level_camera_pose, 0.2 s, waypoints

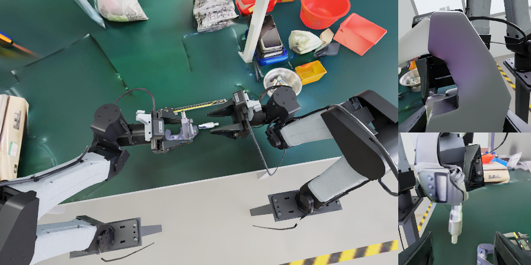R 25 534 255, -99 -3 -17, -17 2 99, 52. L -48 508 220, 99 5 10, 9 17 -98, 54. Camera 700, -3 92 39, 100 3 0
R506634314401497483483502599052 L488627305599505510509517402054

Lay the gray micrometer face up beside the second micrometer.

R507638312401499484484511598053 L491623306600502507506516402014
